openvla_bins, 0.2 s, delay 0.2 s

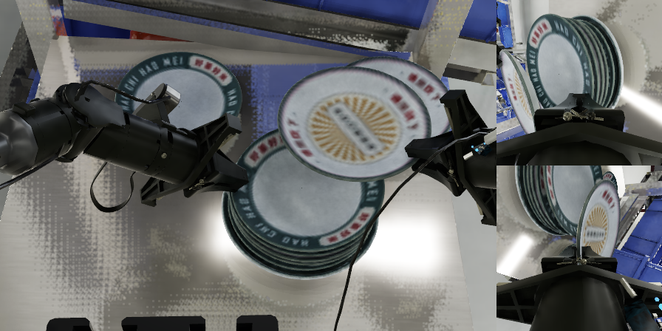R 202 -11 758, -60 -8 80, -41 -83 -39, 7. L -19 16 789, 73 27 63, -66 53 53, 0. Camera 762, 4 -57 -82

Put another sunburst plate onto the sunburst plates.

140 115 143 127 132 133 0 130 122 119 128 128 128 0
